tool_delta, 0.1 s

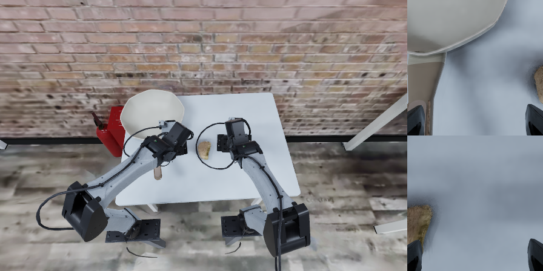R 125 794 445, 0 79 62, 100 0 -1, 87. L -127 779 417, -10 81 58, 99 3 14, 81. Camera 950, 1 86 51, 100 -1 0

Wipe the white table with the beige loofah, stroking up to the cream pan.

R478434500491499510501 L495438486505501490501
